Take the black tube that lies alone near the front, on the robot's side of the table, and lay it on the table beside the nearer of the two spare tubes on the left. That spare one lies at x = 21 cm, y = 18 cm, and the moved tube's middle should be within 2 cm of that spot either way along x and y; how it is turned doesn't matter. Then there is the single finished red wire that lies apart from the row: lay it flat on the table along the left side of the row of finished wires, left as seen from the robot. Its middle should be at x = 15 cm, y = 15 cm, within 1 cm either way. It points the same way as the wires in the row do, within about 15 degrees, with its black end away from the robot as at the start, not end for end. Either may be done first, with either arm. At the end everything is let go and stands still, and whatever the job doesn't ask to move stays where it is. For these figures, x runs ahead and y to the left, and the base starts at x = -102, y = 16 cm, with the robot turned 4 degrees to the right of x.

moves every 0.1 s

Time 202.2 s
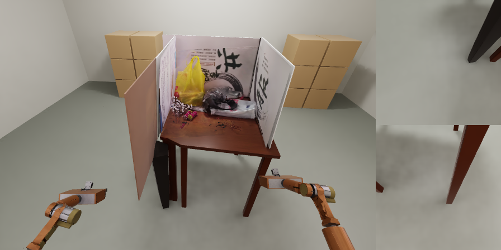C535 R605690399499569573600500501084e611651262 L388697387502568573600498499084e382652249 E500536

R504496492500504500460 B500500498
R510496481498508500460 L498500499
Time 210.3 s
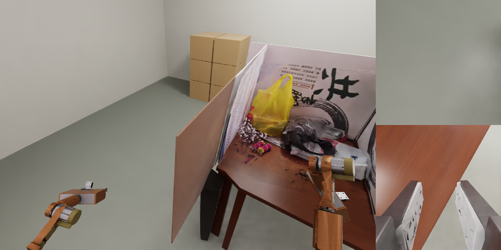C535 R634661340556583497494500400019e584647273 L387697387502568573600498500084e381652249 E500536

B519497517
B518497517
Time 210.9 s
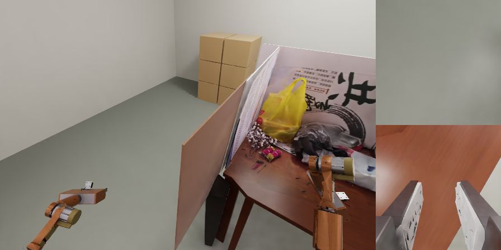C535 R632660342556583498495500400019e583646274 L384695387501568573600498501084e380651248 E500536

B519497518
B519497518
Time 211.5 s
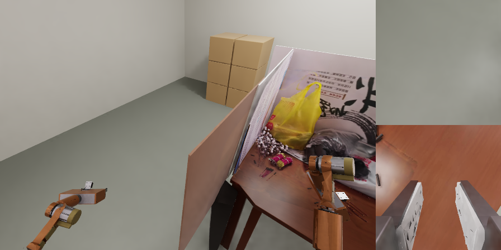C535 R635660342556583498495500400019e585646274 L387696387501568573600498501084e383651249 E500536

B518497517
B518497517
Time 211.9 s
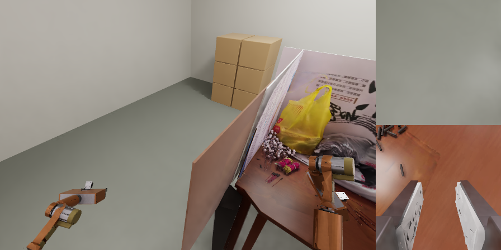C535 R634661341556583497495500400019e585647274 L386696387501568573600498501084e382652249 E500536

B519497518
B519497518
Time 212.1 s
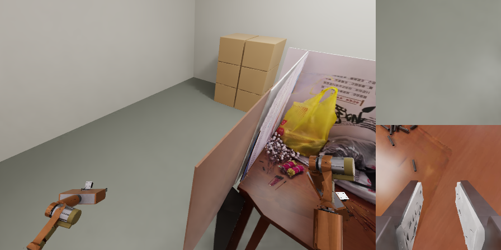C535 R638660340556583497495500400019e589646272 L390696385501568573600498501084e386651247 E500536

B519496518
B514497512
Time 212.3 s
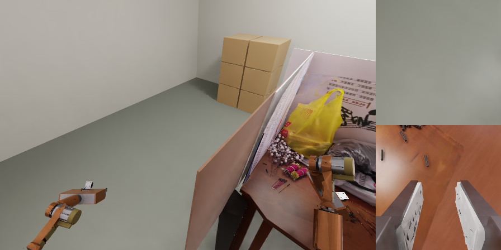C537 R634665339556583498496500400019e585651270 L385700382500568573600498502084e382656243 E500536

B509498508
hold
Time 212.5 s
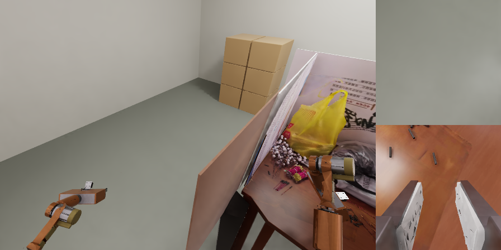C537 R634665338556583498495500400019e585651269 L386700381501568573600498501084e382656243 E500536

hold
hold
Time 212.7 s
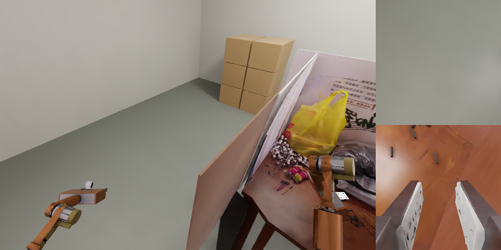C535 R634660341556583498496500400019e585646273 L386695384500568573600498502084e382651246 E500536

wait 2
R508505500500498504500
R516511500500497508500
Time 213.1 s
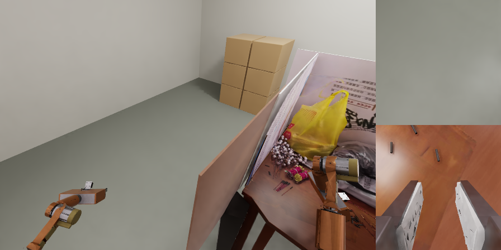C535 R636662341552585499498500400019e588646273 L386695384500568573600498502084e382651246 E500536

R525519500499494519500e537503505
R532526500499490528500e549501510
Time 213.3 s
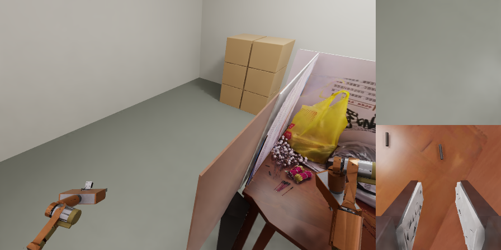C535 R642666342536593501505499400019e595646274 L386695384500568573600498502084e382651246 E500536

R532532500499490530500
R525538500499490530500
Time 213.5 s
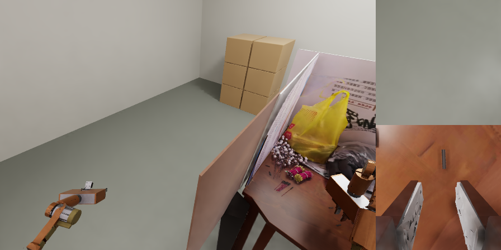C535 R648674342514599502513500401019e604646277 L386695384500568573600498502084e382651246 E500536

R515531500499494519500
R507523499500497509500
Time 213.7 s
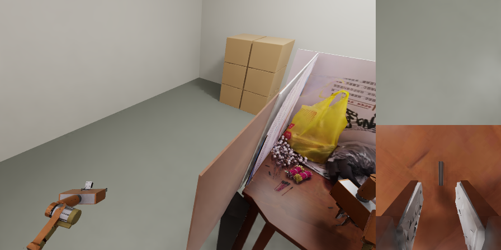C535 R651680341502600501517501401019e608645277 L386695384500568573600498502084e382651246 E500536

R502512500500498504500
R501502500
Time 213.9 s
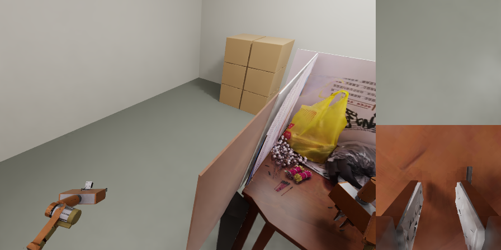C535 R651683341500600500518500402019e609645277 L386695384500568573600498502084e382651246 E500536

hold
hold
